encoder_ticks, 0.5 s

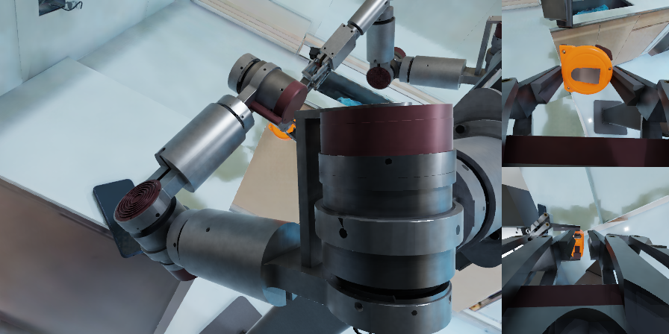R joints 151 -80 -95 -89 61 121 56, 333 -82 181, 0 59 -81, 1 -81 -59, 20. L joints 43 82 -38 -102 -54 65 5, 300 -33 128, 0 -78 -63, -100 -2 3, 67. Camera 42 669 621, 28 -69 -66, -70 -62 35
3769,1141,972,1040,2744,3422,2685,20,2540,2985,1614,892,1436,2788,2102,67

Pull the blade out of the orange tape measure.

3770,1120,971,1055,2732,3418,2690,19,2540,2985,1614,892,1436,2788,2102,26
